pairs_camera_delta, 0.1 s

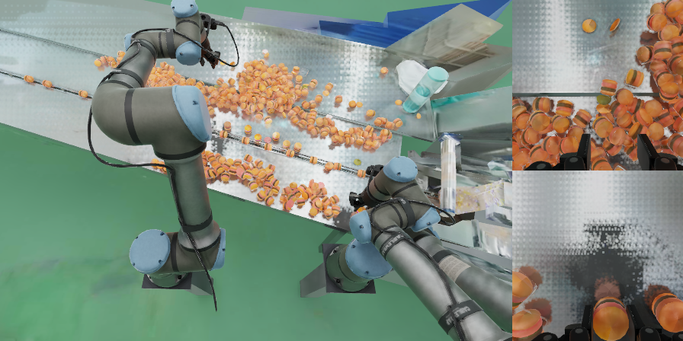R 381 142 1026, -1 46 89, 95 28 -14, 32. L -194 -433 1148, 9 19 98, 95 28 -14, 43. Camera 999, 1 -47 -88

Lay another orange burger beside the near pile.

R: position x=+0 y=+7 z=+12 rotation rx=-0.1 ry=+0.0 rz=+0.0 grip=-27 | L: position x=+0 y=+0 z=+0 grip=+1
